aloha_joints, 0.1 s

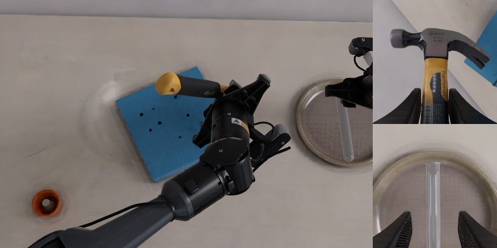R joints -15 122 -96 2 52 -8, 489 -358 92, 30 1 -95, 0 -100 -1, 43. L joints -55 134 -116 50 50 53, 450 -96 174, 81 -6 -58, -41 65 -64, 27. Camera 86 -24 886, 39 1 -92, 1 -100 0
[-0.959, 2.340, -2.033, 0.878, 0.874, 0.931, 0.27, -0.263, 2.121, -1.667, 0.043, 0.903, -0.146, 0.43]

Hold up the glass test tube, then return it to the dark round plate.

[-0.976, 2.313, -2.042, 0.889, 0.896, 0.955, 0.00, -0.263, 2.121, -1.667, 0.043, 0.903, -0.146, 0.45]
